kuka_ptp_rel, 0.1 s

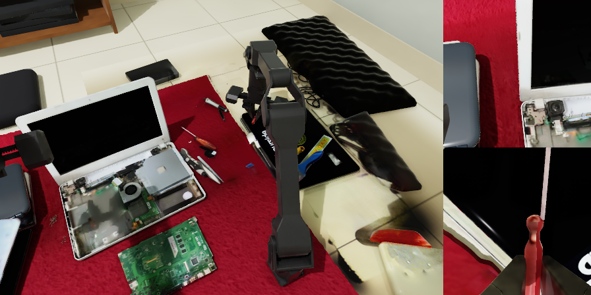R joints -21 136 121 -74 1 28, 434 -401 58, 2 -3 -100, -75 -66 1, 6. L joints -1 71 74 -44 0 1, 354 219 284, 76 -2 -65, -4 -100 -1, 86. Camera -127 -5 707, 58 -28 -77, -44 -90 0

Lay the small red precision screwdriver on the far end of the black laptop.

R: PTP_REL {A1 -1.03, A2 0.43, A3 0.87, A4 -0.46, A5 0.28, A6 4.45}
R: GRIP(0.7)
L: GRIP(86.0)
